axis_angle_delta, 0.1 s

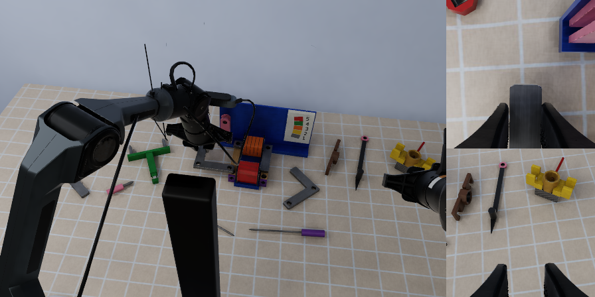R 286 -313 207, 72 -6 -69, -9 -100 0, 26. L 460 95 43, 33 -1 -94, -3 -100 0, 20. Camera -191 -49 766, 67 10 -74, 15 -99 0

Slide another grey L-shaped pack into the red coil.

right position: 0.0 0.0 0.0; gripper: 2.5
left position: -0.1 -0.5 -0.4; rotation: -0.24 -0.97 -0.01 2.0; gripper: 0.7
